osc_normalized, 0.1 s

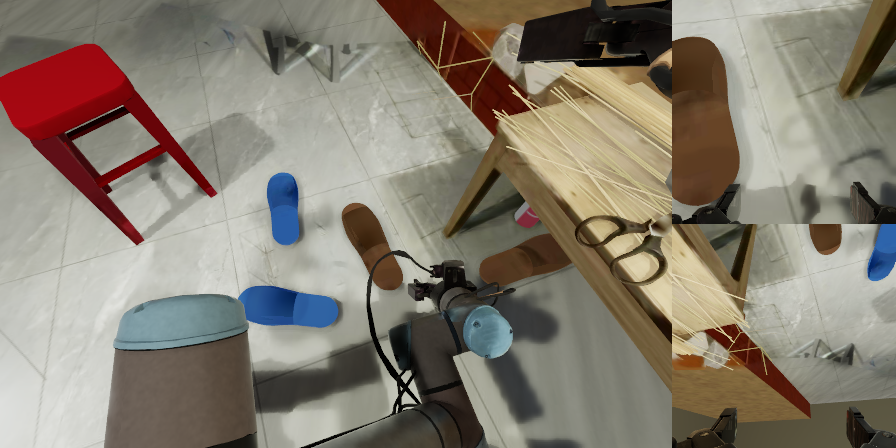R 433 -200 701, 84 0 -54, 0 100 1, 88. L 429 -224 88, 57 0 -82, 4 -100 3, 87. Camera 159 9 857, 51 3 -86, 1 -100 -3

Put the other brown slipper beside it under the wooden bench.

[0.000, 0.000, 0.000, 0.000, 0.000, 0.000, -1.00, -0.013, 0.081, -0.026, 0.005, 0.005, 0.088, -1.00]
